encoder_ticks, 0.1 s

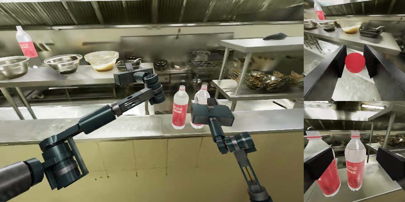R joints -74 87 71 -119 -33 52 31, 691 -260 233, 99 -14 0, -14 -99 0, 80. L joints -152 -114 147 -54 34 94 -76, 780 126 334, 85 45 -27, 46 -89 0, 29. Torso joints 343. Base. Head 0 31. Camera 98 0 592, 86 0 -52, -1 -100 -1
1203,3039,2853,694,1668,2640,2400,80,318,753,3722,1436,2429,3123,1188,29,343,0,0,2048,2048,2406

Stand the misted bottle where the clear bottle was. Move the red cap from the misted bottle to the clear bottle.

1213,3037,2860,711,1672,2633,2401,80,318,753,3722,1436,2429,3123,1188,18,343,0,0,2048,2048,2404
